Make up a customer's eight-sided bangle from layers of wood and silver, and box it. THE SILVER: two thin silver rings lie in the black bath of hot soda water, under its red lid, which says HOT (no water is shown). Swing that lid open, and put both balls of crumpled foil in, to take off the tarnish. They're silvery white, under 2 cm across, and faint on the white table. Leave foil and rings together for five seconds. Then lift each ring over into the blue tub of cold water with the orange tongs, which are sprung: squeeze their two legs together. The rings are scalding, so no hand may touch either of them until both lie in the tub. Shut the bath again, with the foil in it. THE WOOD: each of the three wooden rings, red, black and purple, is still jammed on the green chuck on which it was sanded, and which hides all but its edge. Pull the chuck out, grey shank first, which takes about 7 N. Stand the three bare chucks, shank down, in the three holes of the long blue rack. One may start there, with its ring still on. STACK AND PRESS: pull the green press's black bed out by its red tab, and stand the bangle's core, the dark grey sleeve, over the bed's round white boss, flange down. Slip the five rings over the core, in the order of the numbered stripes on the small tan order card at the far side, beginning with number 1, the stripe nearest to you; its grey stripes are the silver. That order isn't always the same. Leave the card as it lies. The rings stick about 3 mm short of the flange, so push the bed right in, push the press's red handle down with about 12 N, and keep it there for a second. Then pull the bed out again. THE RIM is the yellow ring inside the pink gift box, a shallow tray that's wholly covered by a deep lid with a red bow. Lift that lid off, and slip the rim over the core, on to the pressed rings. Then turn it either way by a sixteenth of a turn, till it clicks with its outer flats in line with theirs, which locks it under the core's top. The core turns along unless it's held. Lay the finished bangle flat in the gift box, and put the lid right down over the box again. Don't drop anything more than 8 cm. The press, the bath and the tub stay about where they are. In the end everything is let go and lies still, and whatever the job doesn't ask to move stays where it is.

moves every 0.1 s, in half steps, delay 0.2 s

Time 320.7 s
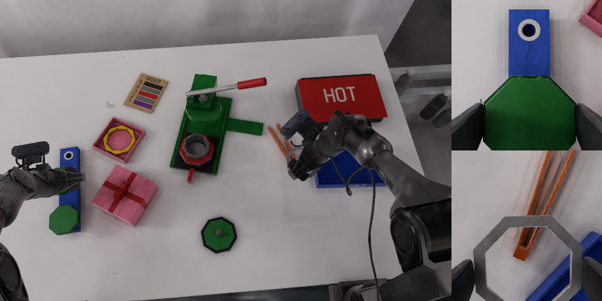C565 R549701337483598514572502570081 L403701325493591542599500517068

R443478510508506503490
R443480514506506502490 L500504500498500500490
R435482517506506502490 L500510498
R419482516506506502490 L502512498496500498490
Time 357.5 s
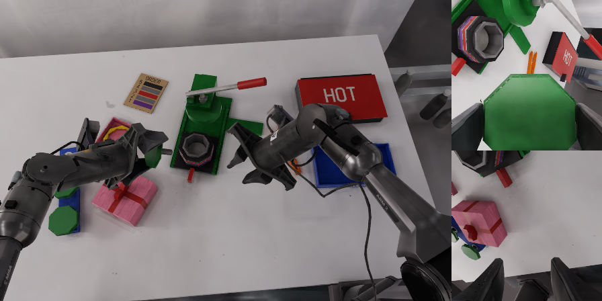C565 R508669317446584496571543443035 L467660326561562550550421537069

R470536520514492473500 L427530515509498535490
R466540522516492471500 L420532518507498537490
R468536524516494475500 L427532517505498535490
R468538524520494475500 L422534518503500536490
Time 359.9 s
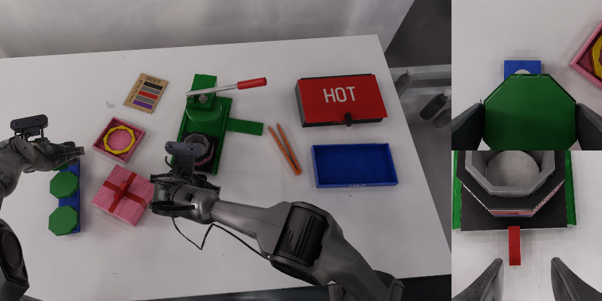C565 R482706327510588546598499481035 L402697338494591541598499518069

R490526521 L496508502
R491516517 L496508500
R493506512 L496508498
R495506510 L496508498
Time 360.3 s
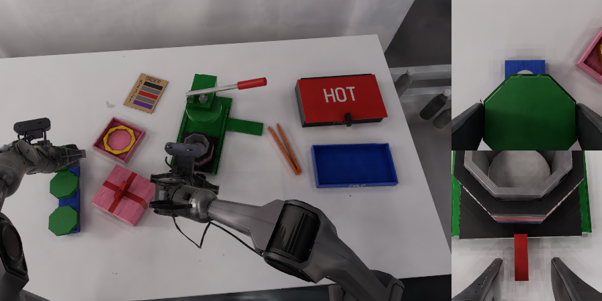C565 R481711330509588547598500482035 L402700339493591541599500517069

R495506510504500500471 L498508498
R495504510504500500471 L500506498
R495504508502500500485 L500502500
R500502504
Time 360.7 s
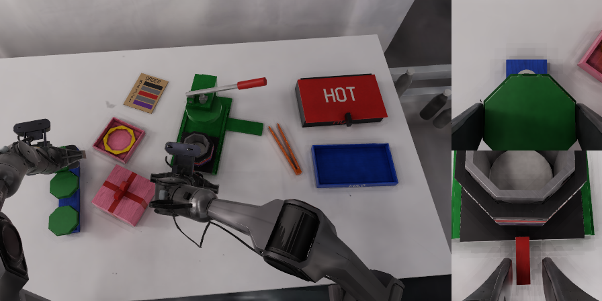C565 R480711330508587548598501482016 L401700338493591542598500517069

R500502504
R500502504
hold
hold
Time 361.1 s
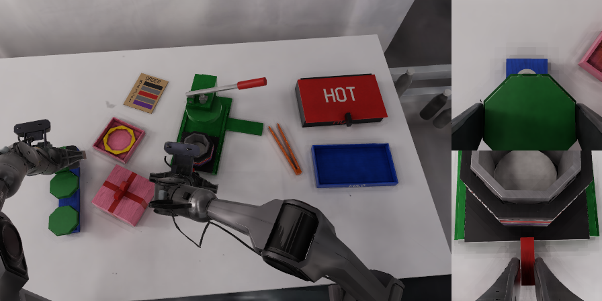C565 R480711331508587548598501482010 L401701338493591541598500518069

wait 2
R506500529
R512500555
R515498573
R516498579
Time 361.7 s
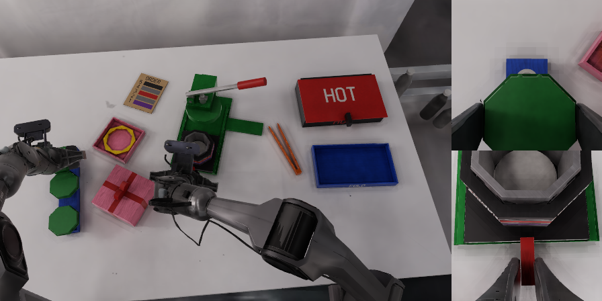C565 R480711333509587549598500482010 L401701338493591541598500518069

R510500551
R509500543
R507500541
R509498543
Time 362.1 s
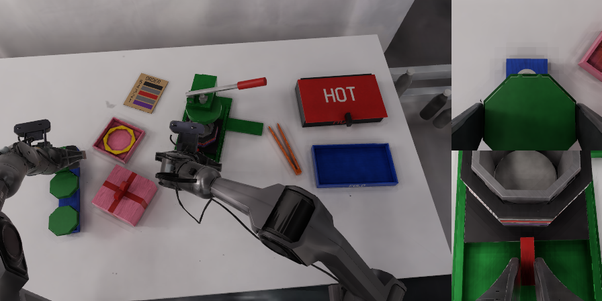C565 R483711345509587549598500482010 L401701338493591541598500518069

R506500527
R503500518
R503498516
R503500518498500502500
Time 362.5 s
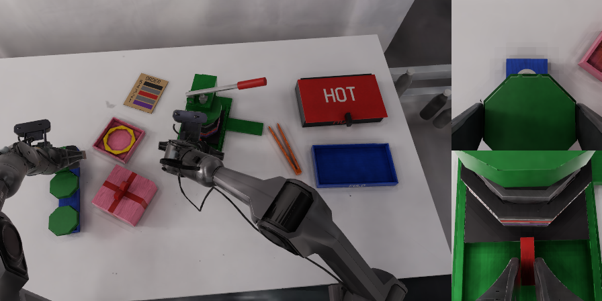C565 R484711352509586549598500482010 L401701338493591541598500518069

R503500514
R503500512
R501498514
R503498514
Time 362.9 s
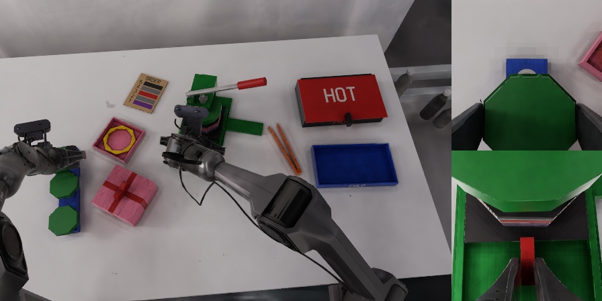C565 R484711355509586550598500482010 L401701338493591541598500518069

R501500512
R501498512
R501498512
R501500512
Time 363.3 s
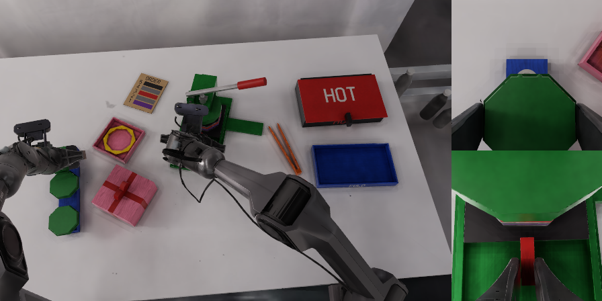C565 R485711356510587549598500481010 L401701338493591542598500518069

R501498512
R501498512
R501498512
R501500512
R501498512
R501498512502498504518
R501498512502498504518
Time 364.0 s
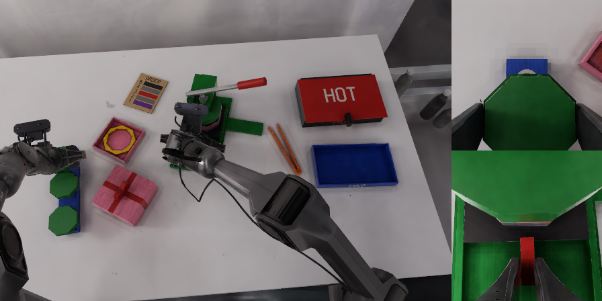C565 R485711356510587548598499481010 L401701338493591542598500518069

R499498508502498504511
R494494496
R493494489
R495496490
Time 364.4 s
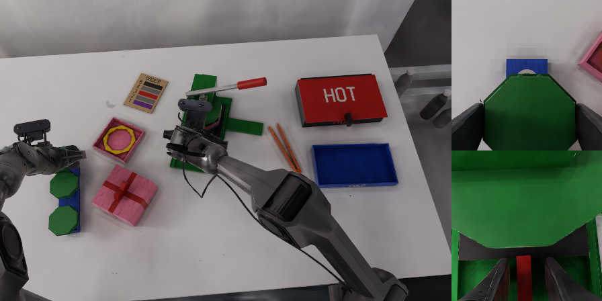C565 R486712359509587549598501481027 L401701338493591542598500518069

R495494492
R494494494
R496494496
R503466490500496496500
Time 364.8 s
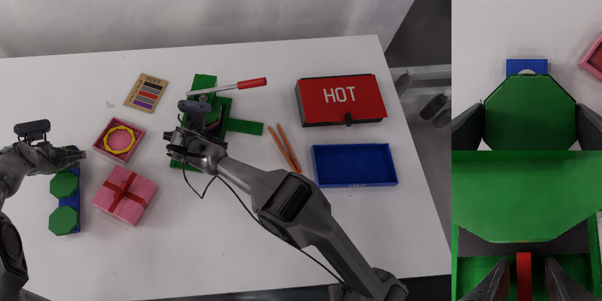C565 R486712358508587549598501481027 L401701338493591542598500518069

R507440482499490492500
R512428479499488490500
R524434480497480484500
R532446480496472478500
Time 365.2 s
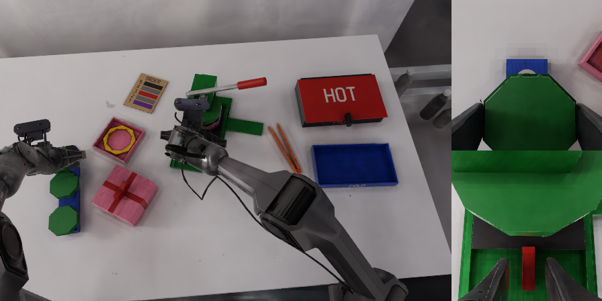C565 R485706357507586550599500486027 L401701338493591542598500518069

R537456483494466473484
R539458485494464471484
R541458489494464471492
R545458491494466471500
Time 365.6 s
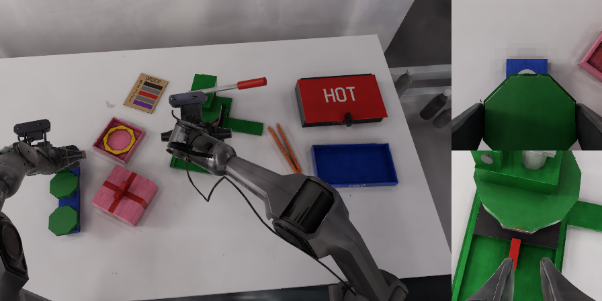C565 R488695354507585552599489504016 L401701338493591542598500518069

R545458493494466471500
R544458495496464472500
R544456497496464472500
R544456499496464472500
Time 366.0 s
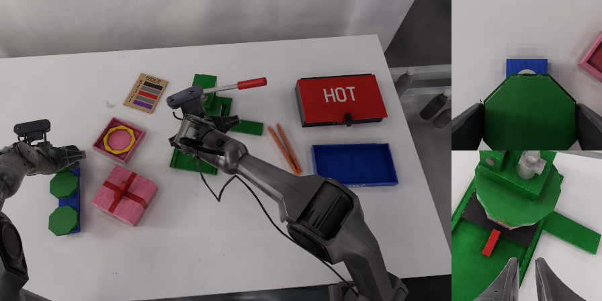C565 R493687353508585552593475526012 L401701338493591542598500518069

R546454503496464472500
R546456507496464472500
R545456509496464472500
R543456511496464474500
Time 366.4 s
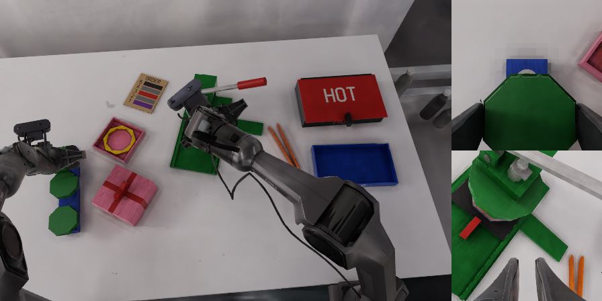C565 R499678353509584554580462547012 L401701338493591542598500518069

R541456513496464474500
R539454515498464476500
R537450519498464476500
R537448521500464476500
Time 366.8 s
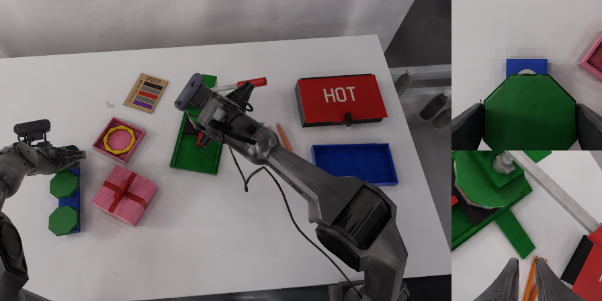C565 R505671355510583555560451563012 L401701338493591542598500518069

R537448521500464476500
R537448521500464476500
R536456527498466476500
R536464531498468476500
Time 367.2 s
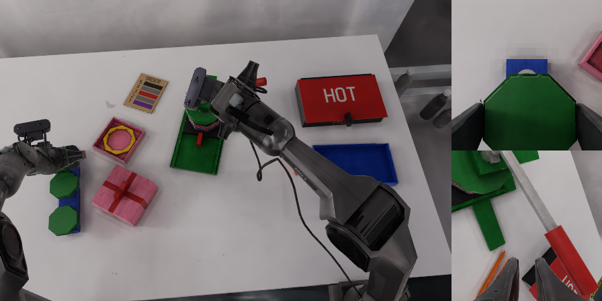C565 R511663359509581557536444574012 L401701338493591542598500518069

R528490532495480484500
R520516532493490489500
R516540525488498495500
R517552517486502499500
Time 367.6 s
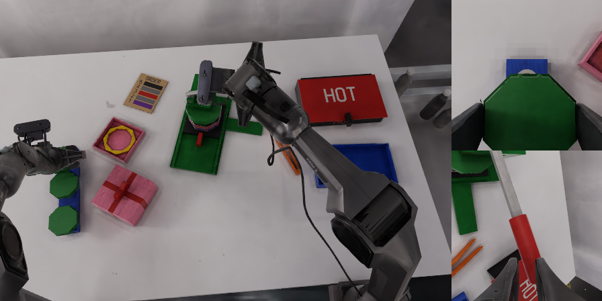C565 R516657364508580559516440579012 L401701338493591542598500518069

R519558509484502503500
R520562505482502505500
R520572505480502504500
R522578506475502506500
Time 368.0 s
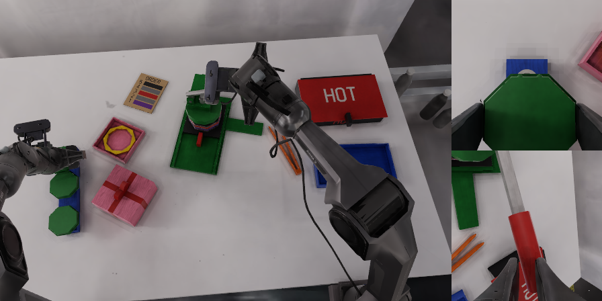C565 R519663366509584554514445582012 L401701338493591542598500518069

R518584505475502506500
R516588503473502506500
R510590497476502504500
R506586494478502504500
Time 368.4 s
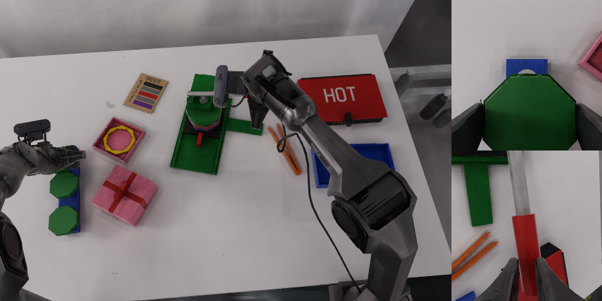C565 R523672366508589545516454588012 L401701338493591542598500518069

R503574492484502505500
R501570492486502503500 L497502512
R499578490486502501500 L494504522
R499582488484502499500 L494504526
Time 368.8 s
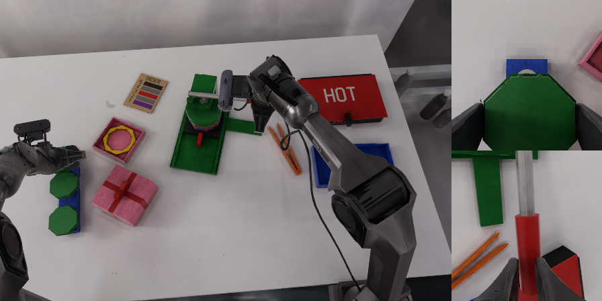C565 R524677366506591541516459590012 L401701339493591542598500518069

R499584488484502499500 L496504524
R497582486484502499500 L497502518
R497582486484504499500 L499502516
R497580486484504499500 L499504516
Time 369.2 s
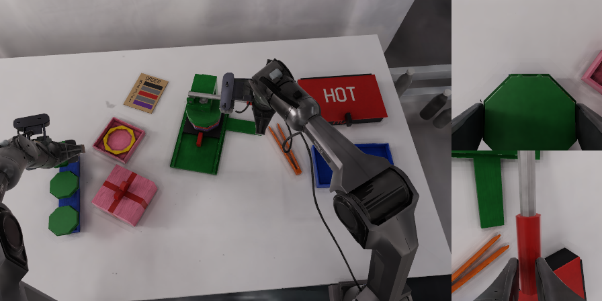C565 R525680366505591541516459590012 L400701343493590542598499518069

R497580484484504499500 L499504516
R495578484484504499500 L501502512
R497576484484504499500 L502502506
R497576484484504497500
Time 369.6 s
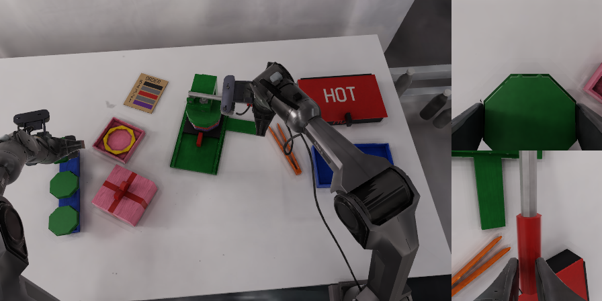C565 R525681366504591541516459590012 L399702345493591542598499518069

R495576484482504497500
R495576484482504497500
R497576484482502497500
R497576484482502497500
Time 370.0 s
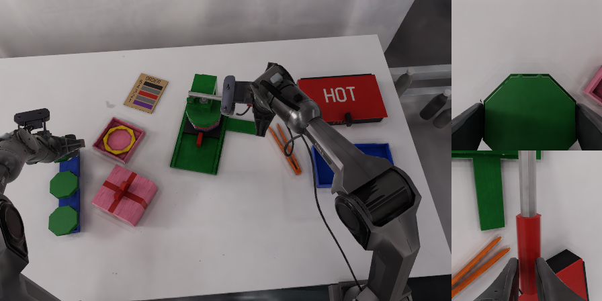C565 R525681366504591542517458589012 L399702346493591542598499518069

R495576484482502497500
R495576484482502497500
R497576484482504497500
R497576484482504497500 L500504500
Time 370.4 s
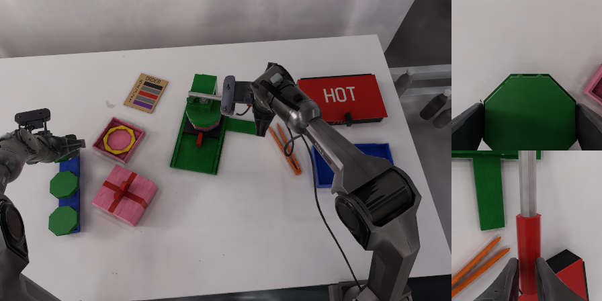C565 R525681366504591542517458589012 L399702346493591541598499518069

R495576484482502497500 L500508500498500500490
R495576484482502497500 L502514498
R497576484482504497500 L502516498496500500490
R497576484482504497500 L500510498
R497576484482502497500 L500512496
R497576484482502497500 L500512496496500500490
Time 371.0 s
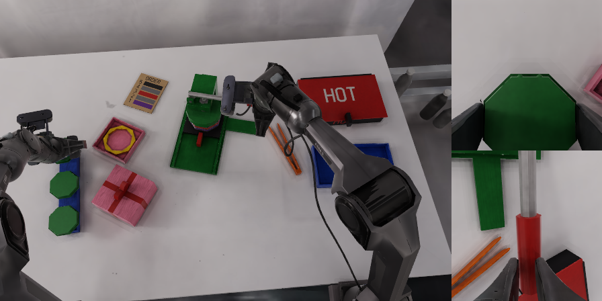C565 R525681366504591542517458589012 L399703346493591540598499518069

R497576484482502497500 L500512496
R495576484482502497500 L500510496
R495582484482504497500 L500510498502500500490
R495588482482504497500 L500512500506500502490
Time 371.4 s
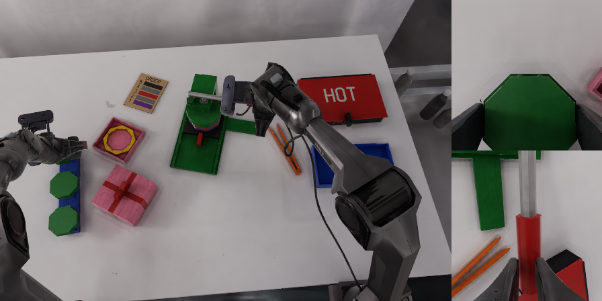C565 R525681366504591542517458589012 L399705346493592539598500518069

R495586482482502497500 L500512500506500502490
R493584483482502497500 L500508498
R493584483482502497500 L500506498
R495582484480502497500 L500504498
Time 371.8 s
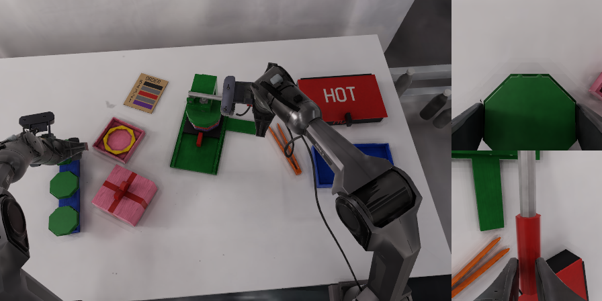C565 R525681366504590543517457589012 L399706346492591540598501518069

R493582483480502497500
R495584484480502497500
R495586482480502497500
R495586482480502497500
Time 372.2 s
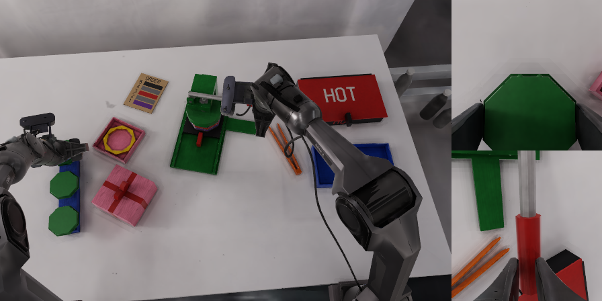C565 R525681366504590543517457589012 L399706346492591541598500518069

R495584482480502497500
R493584483480502497500
R493582483480502497500
R495584484480502497500
R495586482480502497500
R495586482480502497500
R495586482480502497500
R495584484480502497500
R493582483480502497500
R495584484480502497500
R495586482480502497500
R495586482480502497500
R495586482480502497500
R493584483480502497500
R495582484480502497500
R495554490482502497500
R496526494484502495500
R496500500486502495500
R496498500488502497500
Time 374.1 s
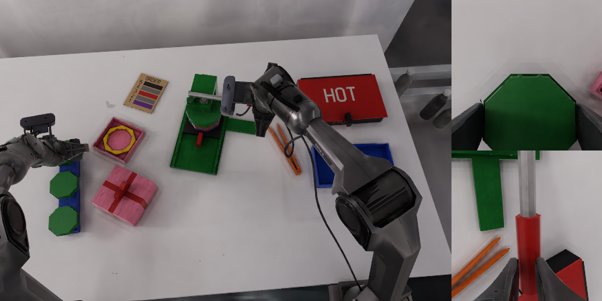C565 R525681366504590542517458589012 L399707346492591541598500518069

R490474501500502498500
R484450503510504497500
R482446503514504497500
R476432502520504498500
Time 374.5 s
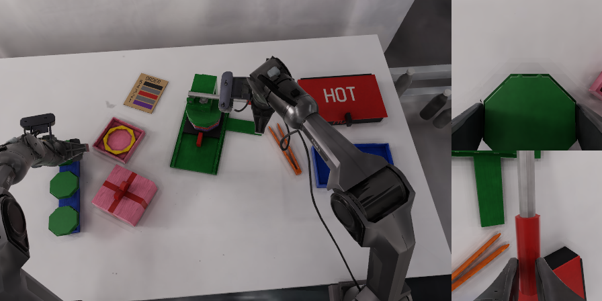C565 R524679366506592540516460590012 L399707346492591541598500518069

R472426500524504498500
R476438498518504497500
R480450472512508501500
R482460448508510505500
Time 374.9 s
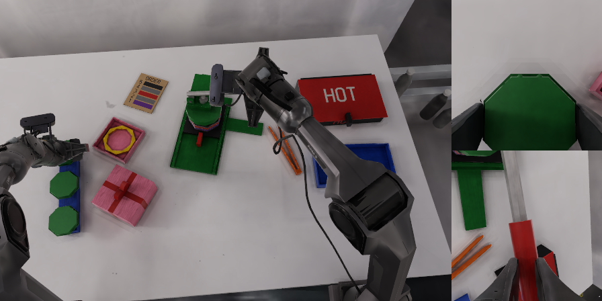C565 R519667367508585552514448584012 L399707346492591541598500518069

R485464437506514506500
R480496450501524514500
R472522470500536522500
R469544484498544528500
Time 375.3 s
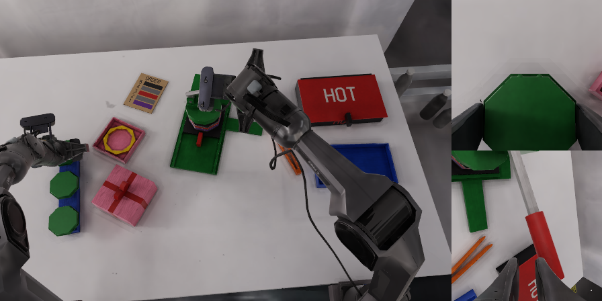C565 R515659359508582557518443580012 L399707346492591541598500518069

R467554491498546530500
R464562497498546528520
R462566499498546528520
R460564499498546528510
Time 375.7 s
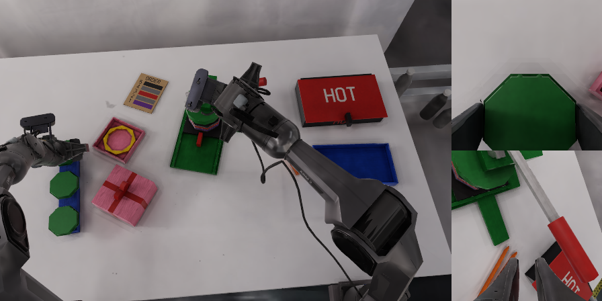C565 R510664356508583555543447573017 L399707346492591541598500518069

R460564499498544528500
R460562499500544528500
R460560499500546528500
R460560499500546528500
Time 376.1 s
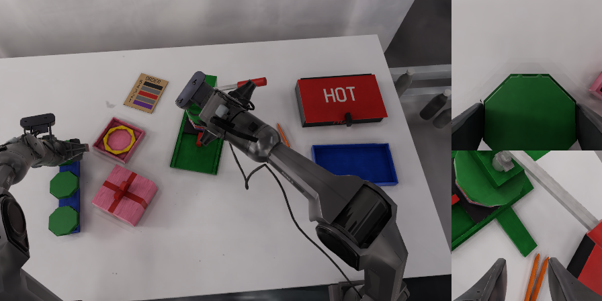C565 R504673355509585552567456560031 L399707346492591541598500518069

R462560499500546528500
R460556501502546528500
R458554503504546530500
R458552503504546530500
